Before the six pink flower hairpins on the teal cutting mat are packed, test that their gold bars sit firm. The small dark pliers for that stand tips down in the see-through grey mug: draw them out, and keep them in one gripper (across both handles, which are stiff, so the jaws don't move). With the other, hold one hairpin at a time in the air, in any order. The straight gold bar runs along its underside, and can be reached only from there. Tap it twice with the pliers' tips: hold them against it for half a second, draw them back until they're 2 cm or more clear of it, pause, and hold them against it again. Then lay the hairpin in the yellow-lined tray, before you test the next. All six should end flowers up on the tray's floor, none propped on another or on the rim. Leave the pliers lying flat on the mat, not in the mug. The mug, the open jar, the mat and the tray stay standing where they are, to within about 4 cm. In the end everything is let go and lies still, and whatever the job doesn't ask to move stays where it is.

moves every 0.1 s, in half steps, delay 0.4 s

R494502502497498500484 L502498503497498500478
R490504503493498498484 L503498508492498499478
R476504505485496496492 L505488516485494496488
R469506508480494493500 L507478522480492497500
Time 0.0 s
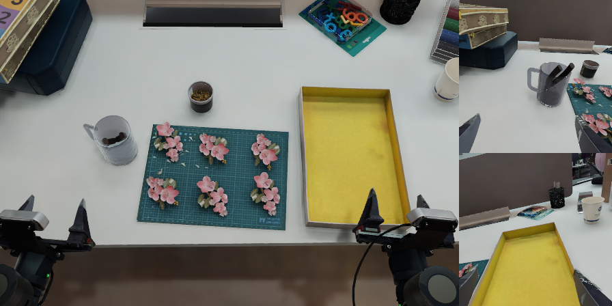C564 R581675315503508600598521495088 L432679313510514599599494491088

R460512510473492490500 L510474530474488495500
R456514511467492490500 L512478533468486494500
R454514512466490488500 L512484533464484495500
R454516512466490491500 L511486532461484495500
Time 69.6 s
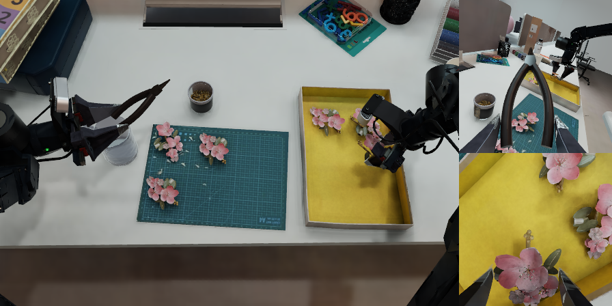C564 R583697344467594507562516577059 L461663346594500534532471410049

R516510505501512484490 L482504499
R515514504501508492490 L486504498498498501490
R514516502502506496490 L490504497
R514512502502506496490 L493502498
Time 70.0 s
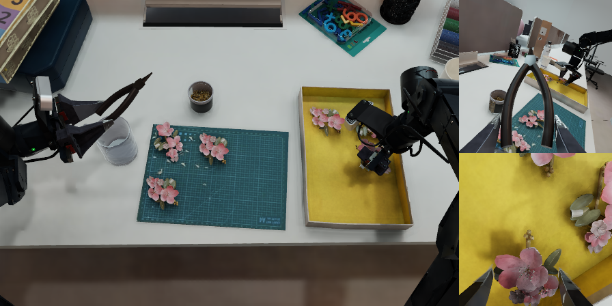C564 R583702344486599506570506572059 L454663348592500540538471412049

R514510505502506496490 L493500498
R514512505502504496490 L490500497
R514516502 L489502498500500500490
R514516502 L490502497
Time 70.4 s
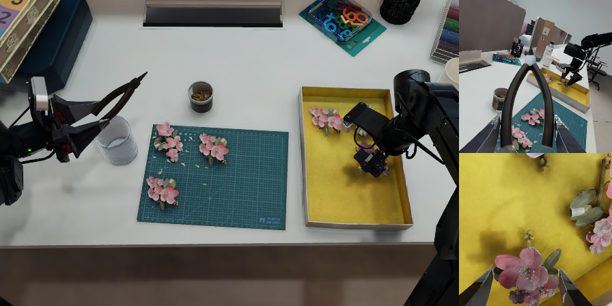C564 R583705344489599506571503570059 L452664348591501541539470413049

R514510502 L495502496
R512504503 L495502496
R512502503 L496502495
R514502502 L496504495
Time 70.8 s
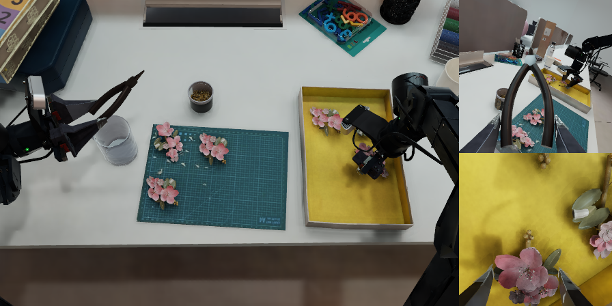C564 R583708344489599507572503570059 L451663349591500542541471413049

R514502502 L498504497
R512502503
R512502503
R512502503
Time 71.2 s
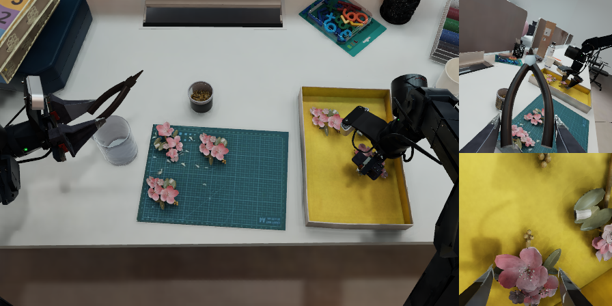C564 R583708344489599507572503570059 L451663349591500542540471413049

R510502503
R510502503
R510502503
R510500503500502497514
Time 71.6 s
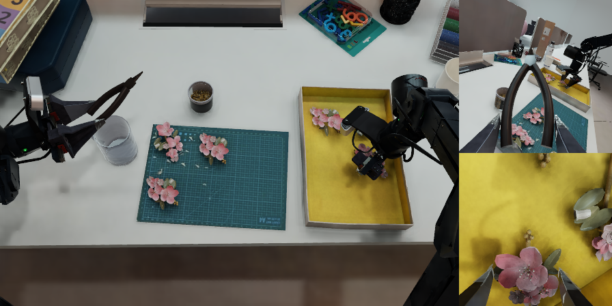C564 R583708344489599507572503569059 L450664348591501541540470413049

R510500503500502497509
R508500501500502497505
R496498498
R494486499
R494476499
R492450499
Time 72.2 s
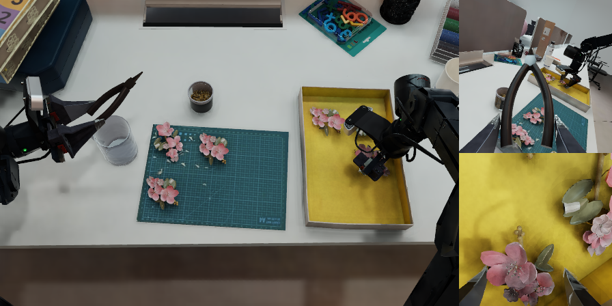C564 R586708345492599508573501568068 L450664348591501541540470413049

R486430498
R464426499501502502500
R444436499500502503500
R429458499501504504500
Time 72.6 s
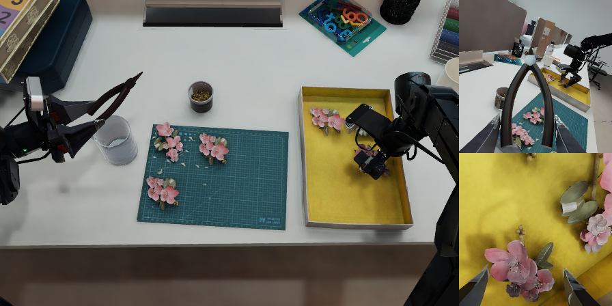C564 R585705345492599507573501568068 L450664348591501541540470413049

R426476501501506504500
R430486503502506503500
R429488506502506503500
R428490507502506503500
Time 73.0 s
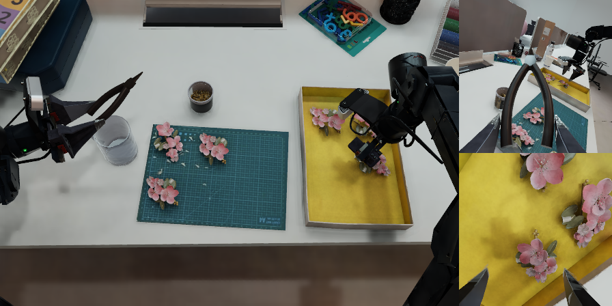C564 R576693347491599509573500568068 L450664348591501541540470413049

R424492509504506502500
R426496508504506502500
R427496510504508502500
R427496510502508503500
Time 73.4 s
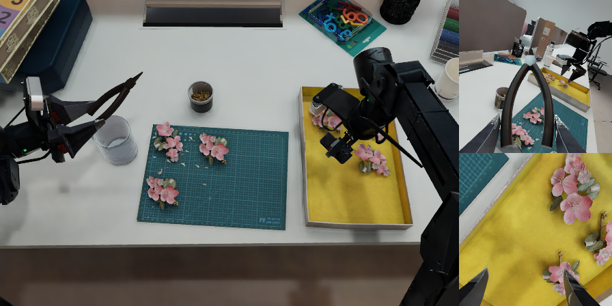C564 R564691347490599510575501567068 L450664348591501541540470413049

R426498511502506503500
R424502509502506503500
R426504508504506502500
R424504509505506504500
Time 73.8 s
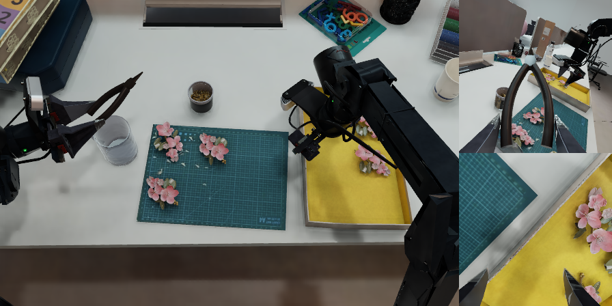C564 R549691349490599513576500565068 L450664348591501541540470413049

R426506511505506504500
R426508511502506503500
R426508511502506503500
R426508508504506502500
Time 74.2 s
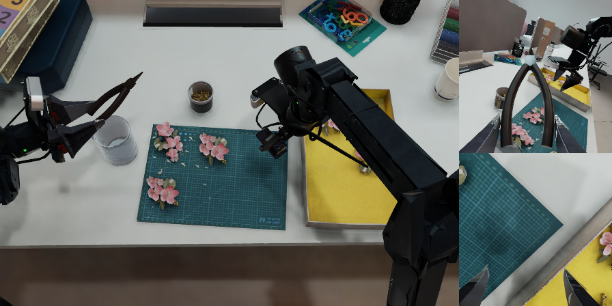C564 R535692350489598515578499563068 L450664348591501541540470413049

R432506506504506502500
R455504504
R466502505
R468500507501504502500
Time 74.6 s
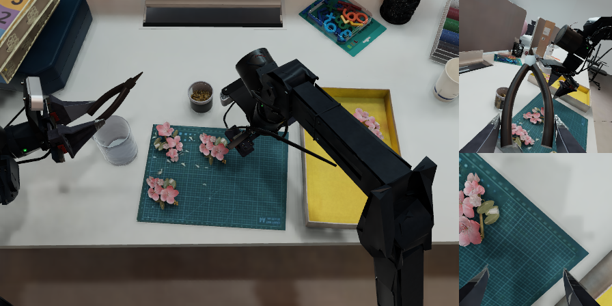C564 R518694352488598518580499561068 L450664348591501541540470413049

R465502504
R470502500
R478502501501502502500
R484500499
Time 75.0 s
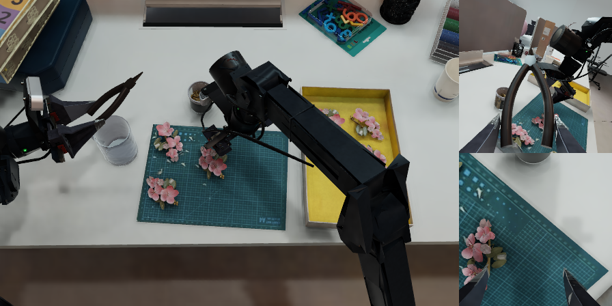C564 R510696354488597519581499559068 L450664348591501541540470413049

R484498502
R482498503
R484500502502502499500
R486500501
